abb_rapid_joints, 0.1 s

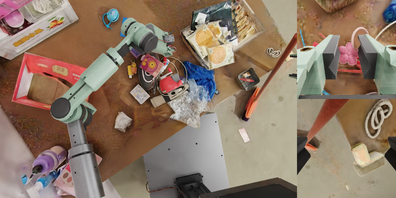R joints 117 -50 -86 -118 53 120 -52, 396 -453 79, 27 -1 -96, 96 -2 27, 75. L joints 22 73 -28 -64 -90 65 40, 570 77 60, -2 -55 -84, -100 -1 3, 21. Camera 352 299 960, 1 -10 -100, -17 -98 9
T_ROB_R: MoveAbsJ [117.2,-50.3,-86.2,-117.5,53.4,120.2,-51.9], vmax, fine, tool0;
T_ROB_R: g_MoveTo 75.4;
T_ROB_L: MoveAbsJ [21.9,73.5,-28.4,-63.6,-89.6,64.5,39.6], vmax, fine, tool0;
T_ROB_L: g_MoveTo 20.6;

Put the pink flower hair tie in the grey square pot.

T_ROB_L: MoveAbsJ [21.6,72.4,-29.0,-64.5,-90.2,65.5,39.4], vmax, fine, tool0;
T_ROB_L: g_MoveTo 2.6;
